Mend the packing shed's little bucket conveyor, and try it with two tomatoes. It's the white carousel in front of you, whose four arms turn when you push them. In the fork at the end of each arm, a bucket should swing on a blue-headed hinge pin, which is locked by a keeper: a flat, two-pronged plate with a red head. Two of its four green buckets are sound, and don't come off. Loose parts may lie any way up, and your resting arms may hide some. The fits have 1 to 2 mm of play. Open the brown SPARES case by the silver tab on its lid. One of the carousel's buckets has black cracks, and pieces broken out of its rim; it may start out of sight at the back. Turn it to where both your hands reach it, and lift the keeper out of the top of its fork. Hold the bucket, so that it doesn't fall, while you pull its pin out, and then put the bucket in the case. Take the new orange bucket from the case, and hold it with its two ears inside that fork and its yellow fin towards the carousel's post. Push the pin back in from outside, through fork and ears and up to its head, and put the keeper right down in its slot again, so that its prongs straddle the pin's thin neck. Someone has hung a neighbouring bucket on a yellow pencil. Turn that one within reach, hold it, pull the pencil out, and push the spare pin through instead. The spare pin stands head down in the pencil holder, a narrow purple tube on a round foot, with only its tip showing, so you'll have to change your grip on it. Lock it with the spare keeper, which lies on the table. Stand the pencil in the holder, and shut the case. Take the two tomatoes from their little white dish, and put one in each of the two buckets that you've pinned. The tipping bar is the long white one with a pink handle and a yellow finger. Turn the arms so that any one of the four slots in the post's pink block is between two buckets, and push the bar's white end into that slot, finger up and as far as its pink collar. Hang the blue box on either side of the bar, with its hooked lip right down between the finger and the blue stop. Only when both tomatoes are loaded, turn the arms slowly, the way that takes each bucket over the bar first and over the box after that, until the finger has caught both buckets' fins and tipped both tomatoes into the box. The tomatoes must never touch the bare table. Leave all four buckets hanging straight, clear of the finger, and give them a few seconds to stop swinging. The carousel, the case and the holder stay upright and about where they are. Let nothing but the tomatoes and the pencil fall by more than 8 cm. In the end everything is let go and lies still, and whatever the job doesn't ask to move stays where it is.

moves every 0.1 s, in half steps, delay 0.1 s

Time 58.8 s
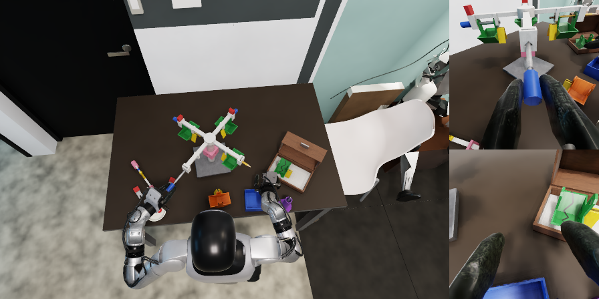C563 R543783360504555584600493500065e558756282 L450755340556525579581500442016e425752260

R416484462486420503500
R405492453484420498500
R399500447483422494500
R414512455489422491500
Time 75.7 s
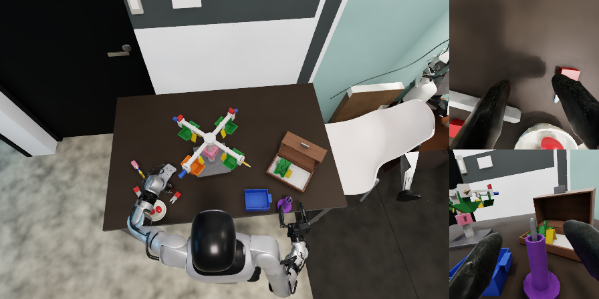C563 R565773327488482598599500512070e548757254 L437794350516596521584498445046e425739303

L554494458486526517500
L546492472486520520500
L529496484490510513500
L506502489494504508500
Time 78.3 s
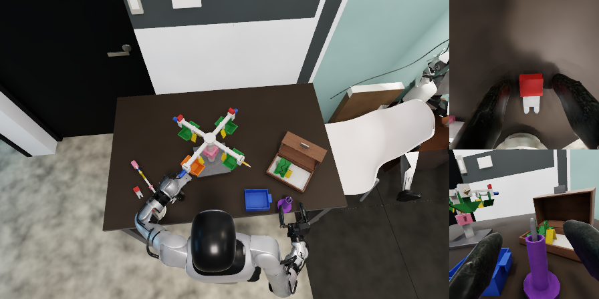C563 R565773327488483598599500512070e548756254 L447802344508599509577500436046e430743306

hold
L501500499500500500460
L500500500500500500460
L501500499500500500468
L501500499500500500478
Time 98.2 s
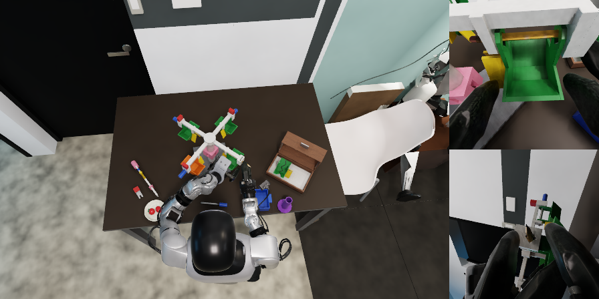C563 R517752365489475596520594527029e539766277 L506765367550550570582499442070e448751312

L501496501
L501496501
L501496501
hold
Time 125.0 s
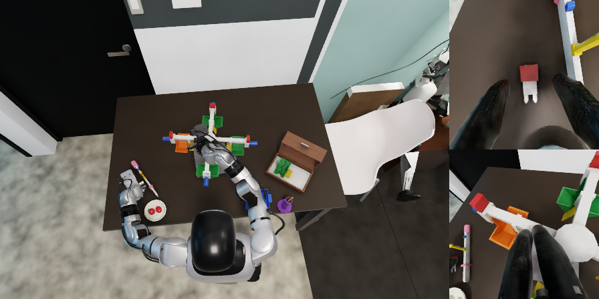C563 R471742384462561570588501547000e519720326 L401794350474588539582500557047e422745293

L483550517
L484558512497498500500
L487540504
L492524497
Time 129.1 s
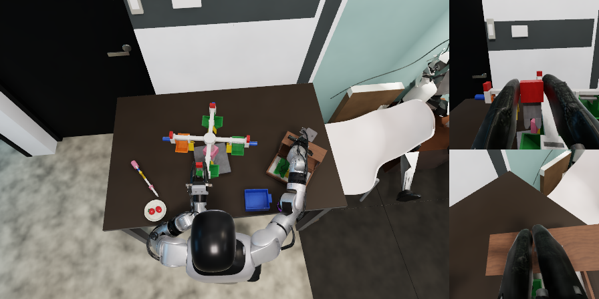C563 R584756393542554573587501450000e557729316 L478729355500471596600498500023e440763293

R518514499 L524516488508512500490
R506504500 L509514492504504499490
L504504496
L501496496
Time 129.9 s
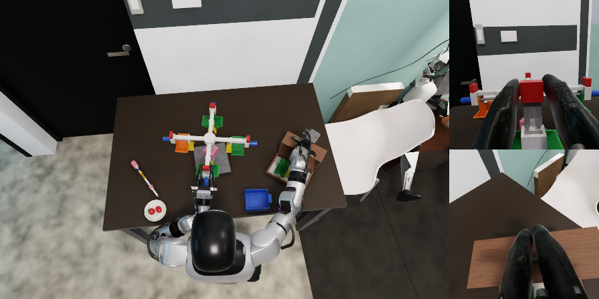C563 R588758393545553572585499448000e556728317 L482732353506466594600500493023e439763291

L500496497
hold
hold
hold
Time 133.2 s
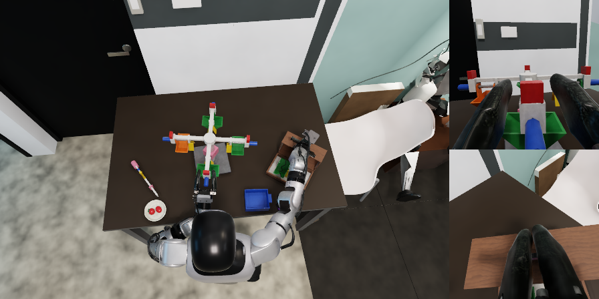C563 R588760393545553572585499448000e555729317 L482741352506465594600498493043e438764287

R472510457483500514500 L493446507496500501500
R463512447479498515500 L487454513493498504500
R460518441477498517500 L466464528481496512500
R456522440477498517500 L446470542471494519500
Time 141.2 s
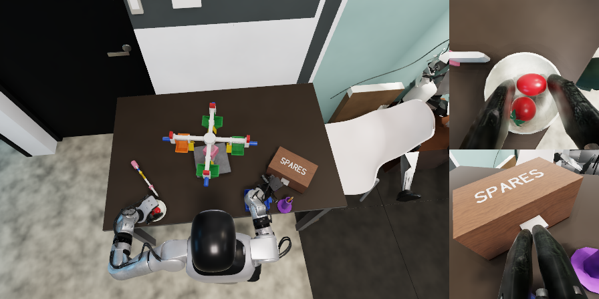C563 R560784354574543551557501418000e538765286 L428793326544581539568498427035e416737267

L521430524514508486500
L531436534522512479500
L551434550530520468500
L566430553533526462500
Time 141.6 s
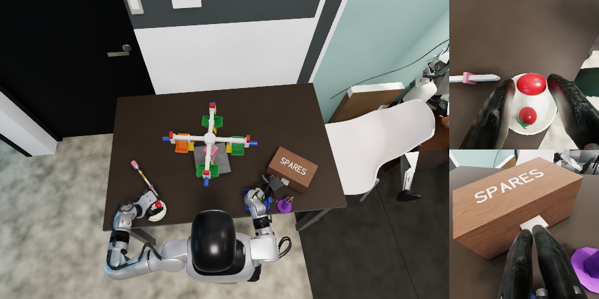C563 R560784354574543551557501418000e538765286 L432782330552574542564499423035e415734268

L577428556525526465500
L578434552510522470500
L580436551499526479500
L578438549495532483500
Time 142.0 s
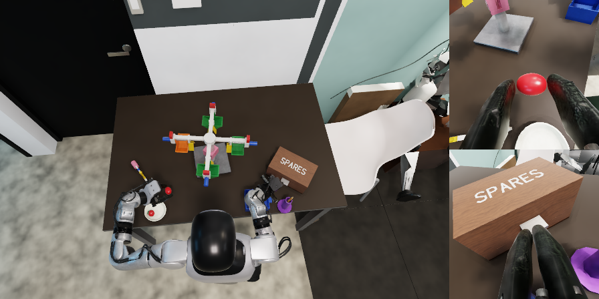C563 R560784354574543551557501418000e538765286 L445768341571556543551502414035e416737277

L577444548492532491500
L574452545489528500500
L578464544489518508500
L584470544488510511500
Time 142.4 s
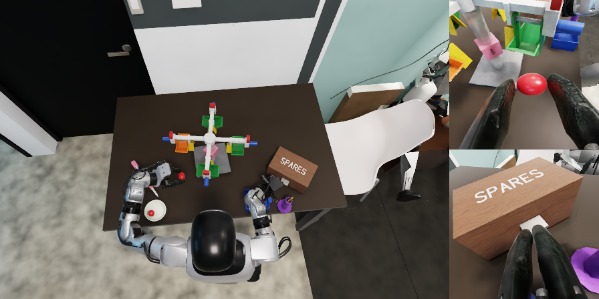C563 R560784354574543551557501418000e538765286 L460755351581551529534499406035e419737293

L576484535491506514500
L565492532493504515500
L545514523496502513500
L535528519498500507500
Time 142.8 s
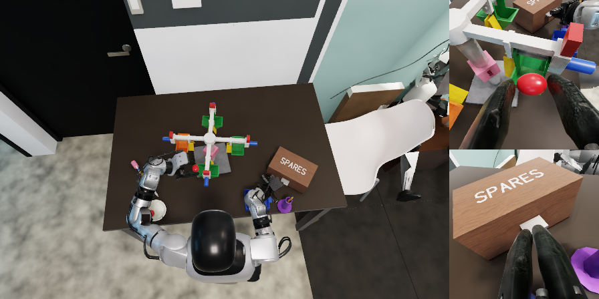C563 R560784354574543551557501418000e538765286 L473752357579558521528497404035e425735305

L525534512
L525532512
L517516509
L511502506
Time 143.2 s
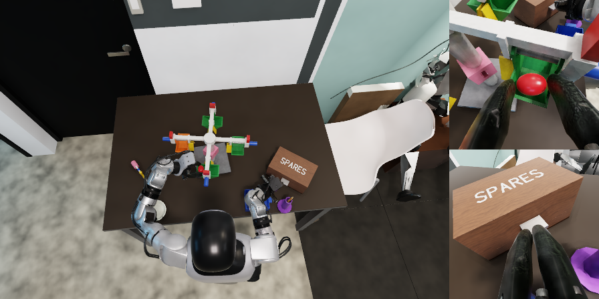C563 R560784354574543551557501418000e538765286 L477759358577560521529495405035e428737307

L504494504
L506494503
L506492503
L504492504
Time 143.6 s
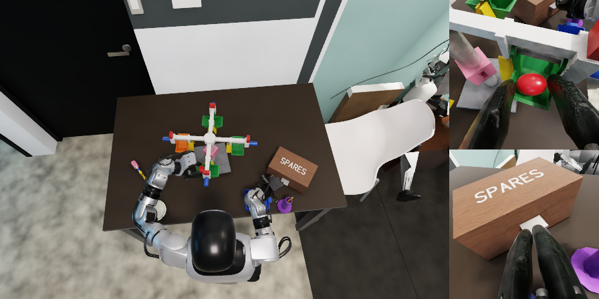C563 R560784354574543551557501418000e538765286 L477760358577560521530496405035e428738308

L506494503
L503494503
L503494503
L501496501
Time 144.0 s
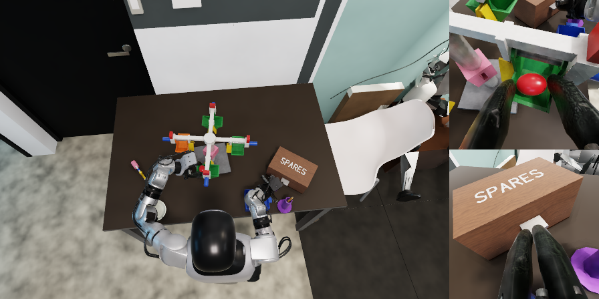C563 R560784354574543551557501418000e538765286 L478759359577560521529497404035e429738308

hold
hold
hold
L500500500499500501514
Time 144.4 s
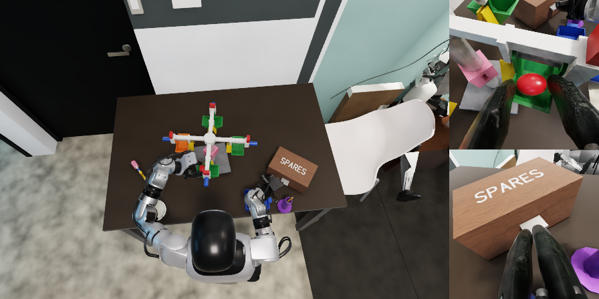C563 R560784354574543551557501418000e538765286 L478759359577560522529497404035e429738308

L500498500500500500511
L499500499499500501507
hold
L483488494
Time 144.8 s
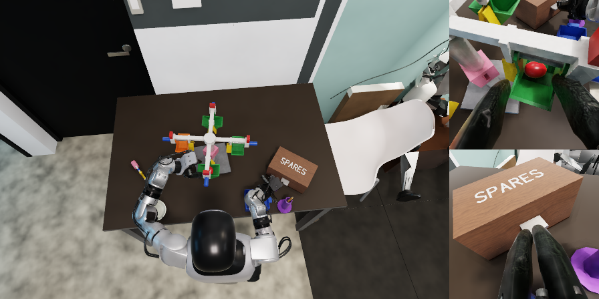C563 R560784354574543551557501418000e538765286 L478759359577560522529498404045e428737308

L469476491
L456464487500496500500
L455456485501492499500
L464458474499478499500
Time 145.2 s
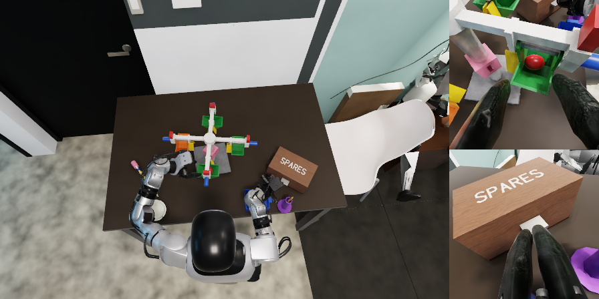C563 R560784354574543551557501418000e538765286 L472755358575562523531498405045e426735306

L469468466497464500500
L463472444501456499500
L453470426510454496500
L438482410516480496500
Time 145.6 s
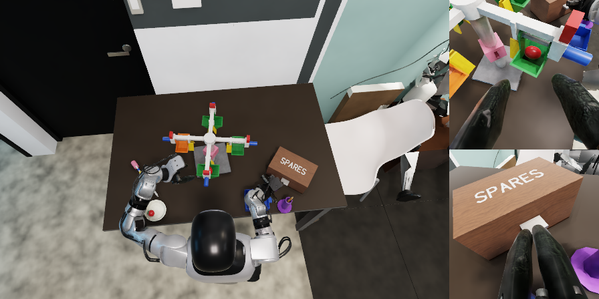C563 R560784354574543551557501418000e538765286 L464752351568563538550497414045e420734296

L431488405520506498500
L417498417521520507500
L405504428522522517500
L394530442526516524500
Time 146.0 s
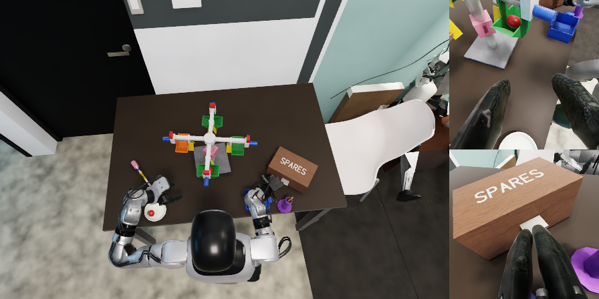C563 R560784354574543551557501418000e538765286 L452755333570561538550497413045e415737274

L391556447528512526500
L395586457512506533500
L402604464494504539500e502488473
L416608476468492548500e486456497
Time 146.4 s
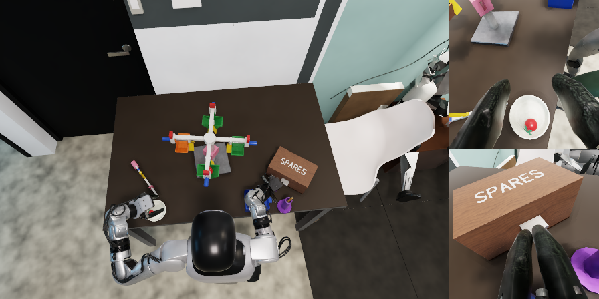C563 R560784354574543551557501418000e538765286 L435765324563565541544514411045e418741263

L430604482452482549500
L445584492448474547500
L452574491447470546500
L465556489457474536500
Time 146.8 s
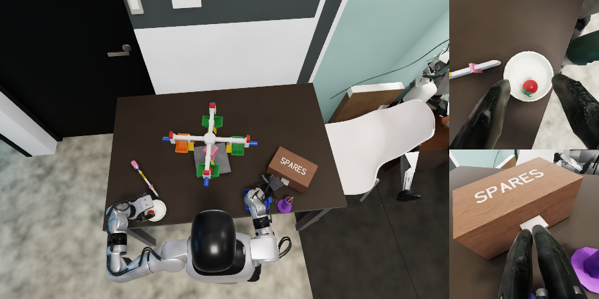C563 R560784354574543551557501418000e538765286 L423780323538588528549506413045e415735266

L473544484464480526500
L482530481477486514500
L486518483486494508500
L489512486493496504500
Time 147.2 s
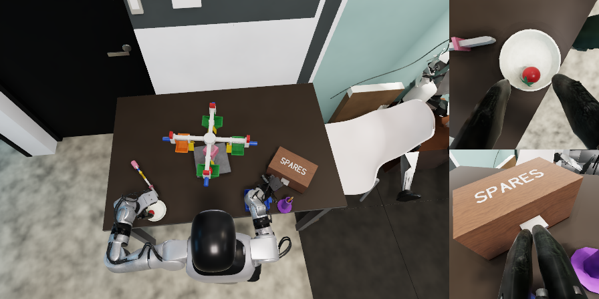C563 R560784354574543551557501418000e538765286 L420785322525596516557499418045e414731272

L492506491496498504500
L490504493
L490504493
L493502496
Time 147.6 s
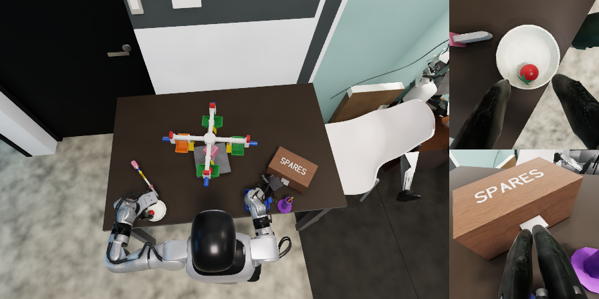C563 R560784354574543551557501418000e538765286 L419786321524596514557498418045e414731272

L496500499
hold
hold
hold
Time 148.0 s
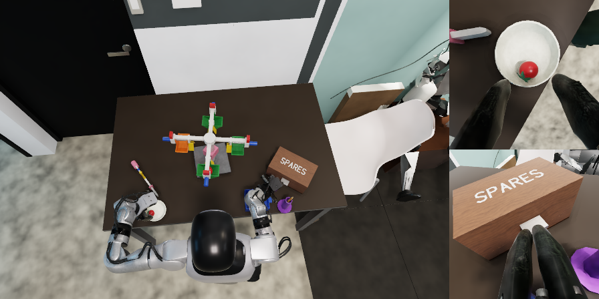C563 R560784354574543551557501418000e538765286 L419787321523596513558498418045e414731272

hold
L501512501501500501494
L503526503501500501494
L507540504500500500494
L508546503
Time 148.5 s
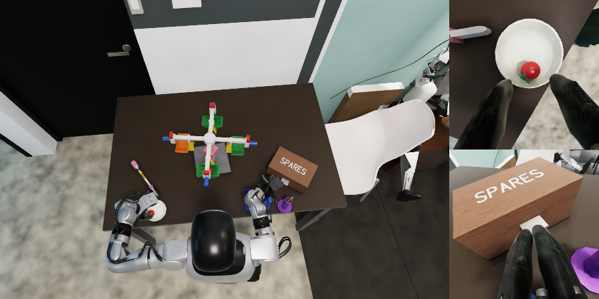C563 R560784354574543551557501418000e538765286 L419789321521597514558499418040e414732272

L508544500
L507540499
L506524500
L504512499
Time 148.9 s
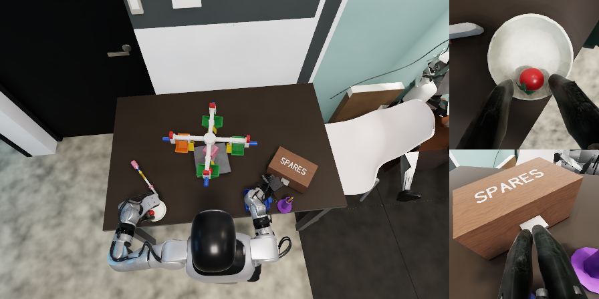C563 R560784354574543551557501418000e538765286 L419795322521597514558499419038e415736273

L504504499
L504502501
L504502501
L506502500
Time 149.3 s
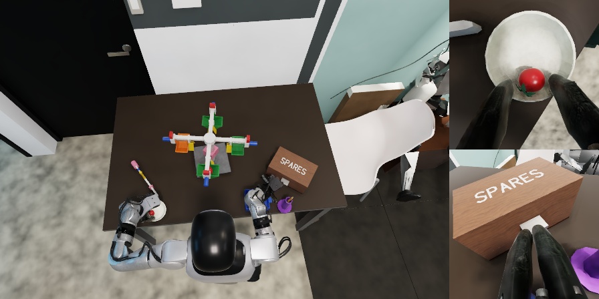C563 R560784354574543551557501418000e538765286 L419796321521597514558499419038e415737274

L504502501
L504500501
hold
hold
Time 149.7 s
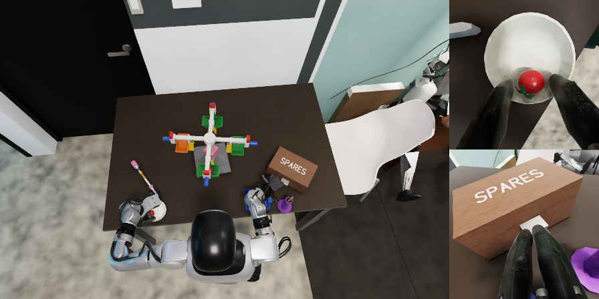C563 R560784354574543551557501418000e538765286 L420796322522597514558498418038e415737274

hold
L500500500500500500494
L500500500500500500494
L500500500500500500488
L500500500500500500488
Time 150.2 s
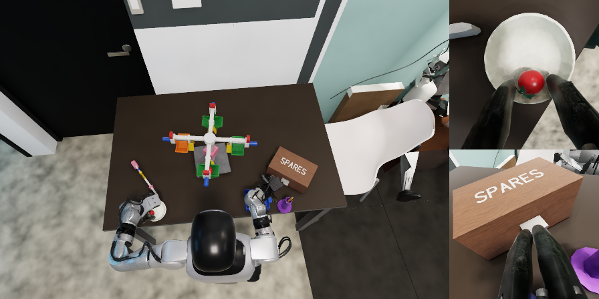C563 R560784354574543551557501418000e538765286 L420796322522597514558498418032e415737274

L500500500500500500488
L500500500500500500494
L500500500500500500494
L500480500500500500494
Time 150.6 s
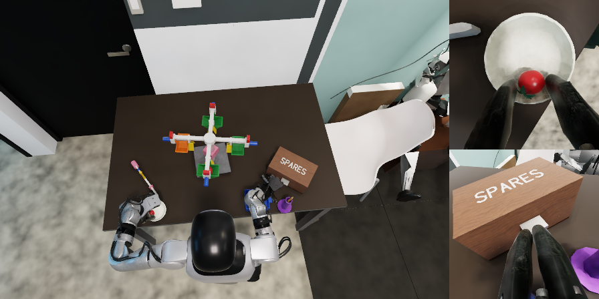C563 R560784354574543551557501418000e538765286 L420796322522597514558498418031e415736274

L501458501500500500504
L501438501
L506430506
L512434519513494490500
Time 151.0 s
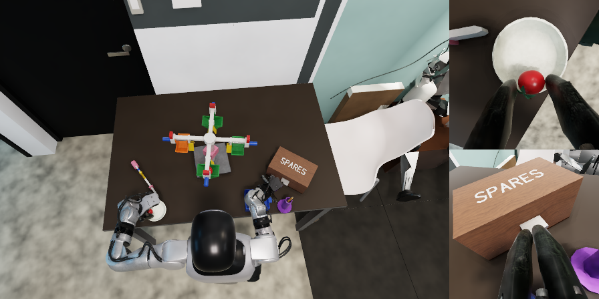C563 R560784354574543551557501418000e538765286 L419788322520597513557499418031e414733273

L518440533524490485500
L532436559536482477500
L541428577543476472500
L549428589540474472500
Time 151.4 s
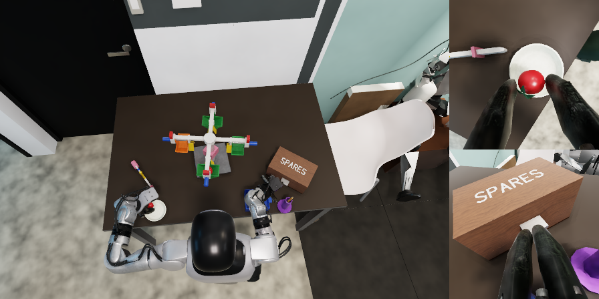C563 R560784354574543551557501418000e538765286 L423780328527592528562506422031e414732272

L552432589534474475500
L557440587527474476500
L558454580519474473500
L557460579513474473500
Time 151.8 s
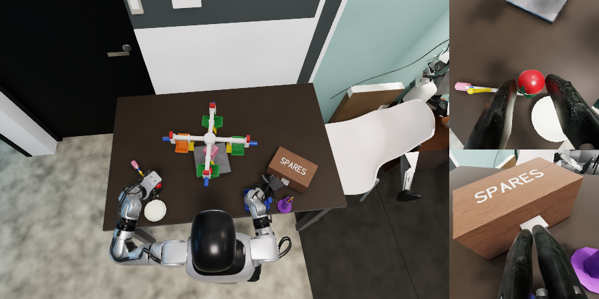C563 R560784354574543551557501418000e538765286 L433766346533577554575514435031e416736280

L554464579509474475500
L551466581503472477500
L550468583502472479500
L547474586500476483500
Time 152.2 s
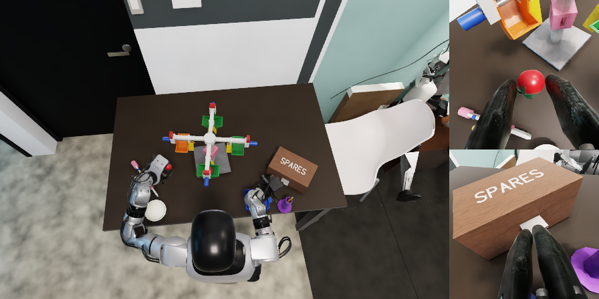C563 R560784354574543551557501418000e538765286 L444757363536565567585507448031e421740295

L544478588499478487500
L533486580499482493500
L529496567500484494500
L516518548499490499500
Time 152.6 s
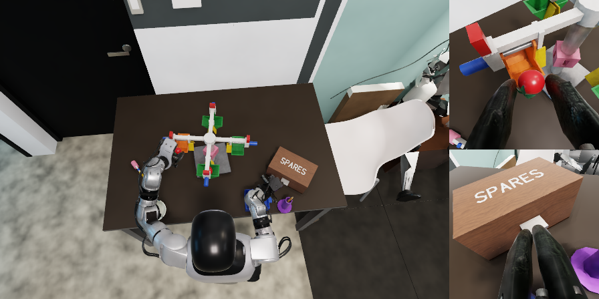C563 R560784354574543551557501418000e538765286 L453753378534561571591498459031e431739310

L515524538
L509530530
L514528526
L510516519
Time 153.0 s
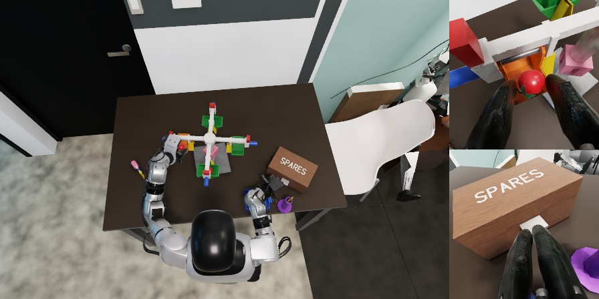C563 R560784354574543551557501418000e538765286 L455758383533562572592497461031e435740312

L506506509
L504498504
L508494503
L508494503
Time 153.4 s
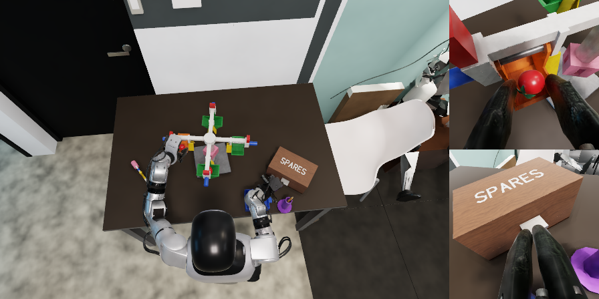C563 R560784354574543551557501418000e538765286 L455760385532562572592497461031e436741313

L508494503
L506492503
L504492501
L504494501
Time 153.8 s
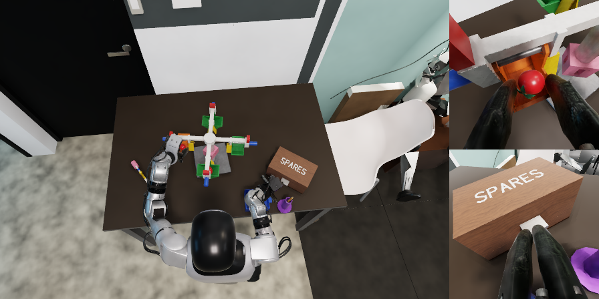C563 R560784354574543551557501418000e538765286 L455760385532562572592498461031e436741313

L501496501
hold
hold
hold
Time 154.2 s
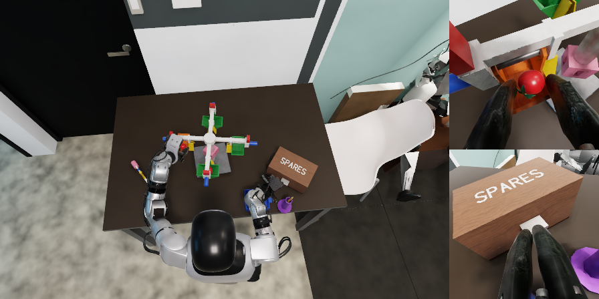C563 R560784354574543551557501418000e538765286 L456759385532561572592498460031e436741313

hold
R486484505501488504500 L499500499500498500514
R470470509501478507500 L499498499501498499511
R440444522504456513500 L499498499501500499507
R419432528504440516500
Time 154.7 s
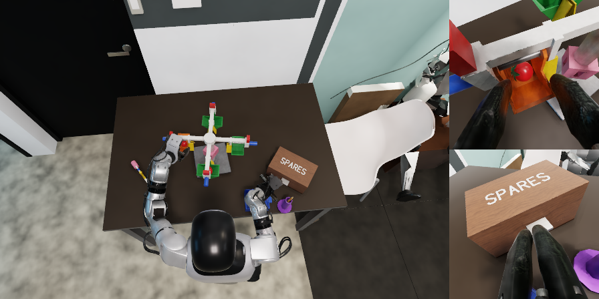C563 R557780355569544558563503422000e539765286 L456759385532561573592499461041e436741313

R399418536504426516500 L495494483
R389414543504420516500e503488544 L488482470
R385414545496420510500e490478576 L481470457
R388420542487424501500 L481468454499498499500
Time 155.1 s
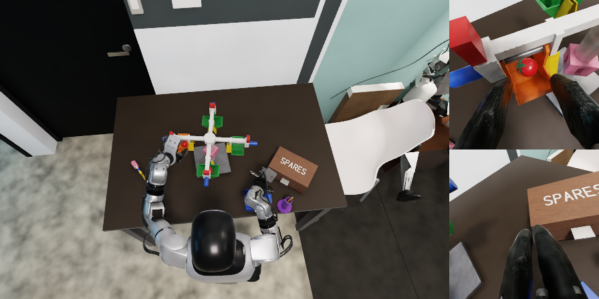C563 R540766362535546581588512455000e542762292 L453757382530561573592500462041e435741311

R387430545479426490500 L472490454500492500500
R389444546471428484500 L467510460500486500500
R386458549465434484500 L443536452506470497500
R383468552461438485500 L426548446511458495500
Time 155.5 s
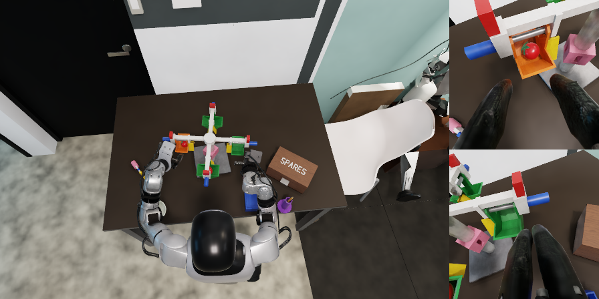C563 R520750371501553585600504496000e538751311 L448757375526561575594500467041e432745306

R386482549462450489500 L412562446509442489500
R389490546465460492500 L403564455507432487500
R420498535475476494500 L393576461490428487500e533550462
R446502527482486495500 L389586463476428490500e526526486
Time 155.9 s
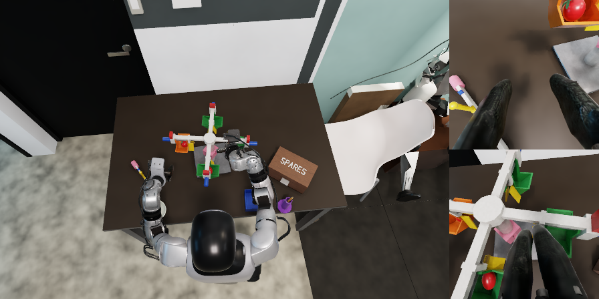C563 R501743380481567572597500526000e534732324 L435770366505559580600493499041e435758297

R474506514490494498500e493458507 L396592473462434489500
R487502507e503476503 L411606474454440486500
R493498501 L425606483455444494500
R490492498 L439610486458446499500
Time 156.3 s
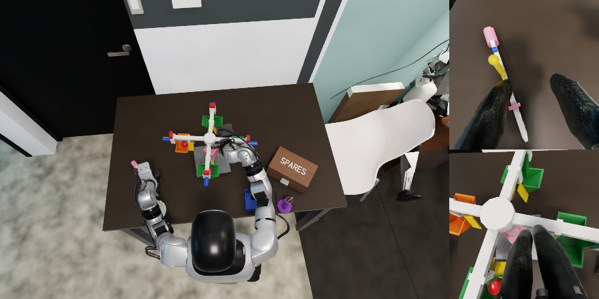C563 R497745382481572567596498529000e531724326 L417785362480574564591491540041e440760298

R494488500 L465592495470458501500
R496486501 L475572497479468504500
R497488500 L487540498489484503500
R499494501 L494518500494494503500
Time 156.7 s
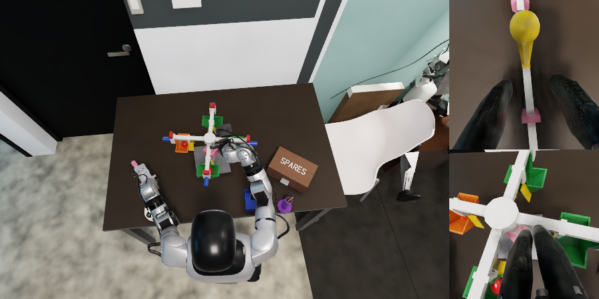C563 R496745382480572566595499530000e531724326 L412799361468584544579498562041e444758305

hold
L499496501
L500496503
L500496503
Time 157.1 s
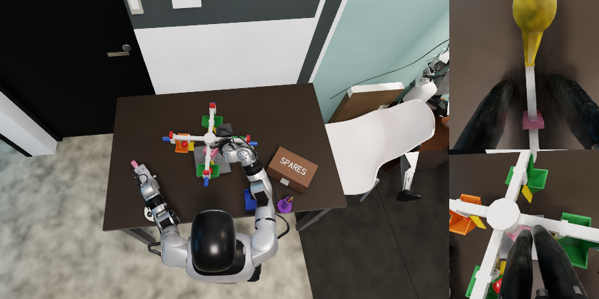C563 R496744382479572566595500530000e531723326 L411801360467584542577499563041e445757305

L500496503
L500496503
hold
hold
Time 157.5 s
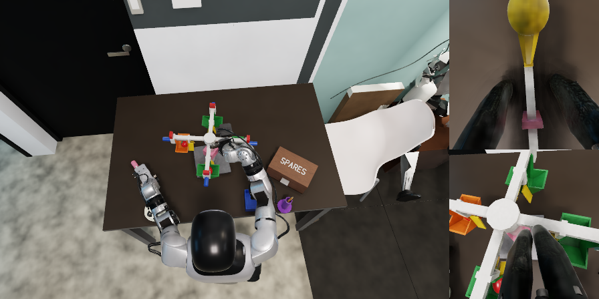C563 R496744382479572566595500530000e531723326 L411801361466584542578500563041e445757305

hold
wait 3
R500518500 L500500500500500500494
R500536500 L500500500500500500494
R500548500 L500500500500500500489
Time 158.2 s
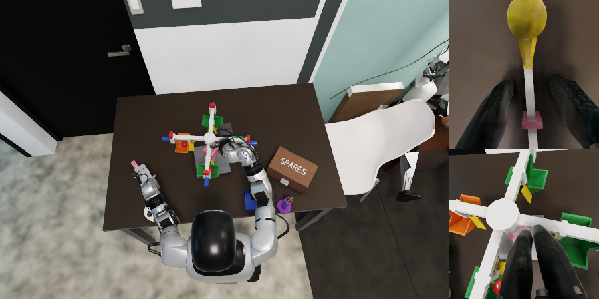C563 R496745382479572566596500530000e531724326 L411801361466584542578500563038e445757305

R499548501501500501500 L500500500500500500492
R500530511 L500500500500500500495
R502514520501502501500
R508508526
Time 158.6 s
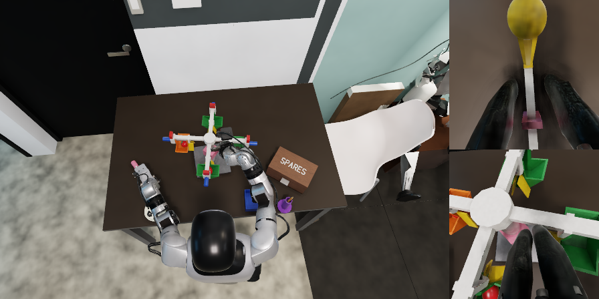C563 R496752383479571567596501529000e532728326 L411801361466584542578500563029e445757305

R511506528500506500500
R512500536501508499500
R512498538503508500500
R509500538503506497500
